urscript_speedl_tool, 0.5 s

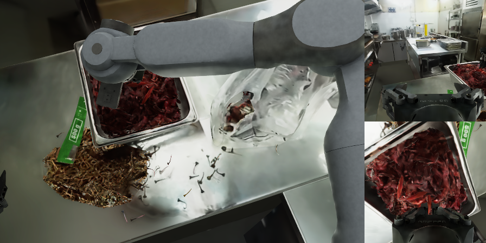R -140 781 491, -7 90 44, -96 -17 20, 8. L -401 680 209, -3 27 96, 100 2 2, 102. Camera 928, 0 91 42, 100 0 0

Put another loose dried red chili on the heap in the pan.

speedl(in_tool([0.003, 0.019, 0.011, 0.00, -0.01, 0.01]), a=5) # right
rq_move(237) # right
speedl(in_tool([0.000, 0.000, 0.000, 0.00, 0.00, 0.00]), a=5) # left
rq_move(0) # left
